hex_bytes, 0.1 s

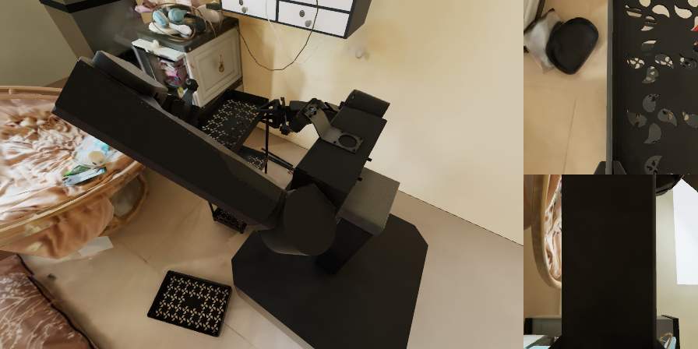R -7 489 677, -100 1 -1, -1 -100 0, 38. L -222 484 634, 26 77 58, 91 0 -41, 3. Camera 1097, 0 78 63, 100 0 0

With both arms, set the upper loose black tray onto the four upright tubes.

7F67B57F98027FB80EFFF7D7800845800800800FFF
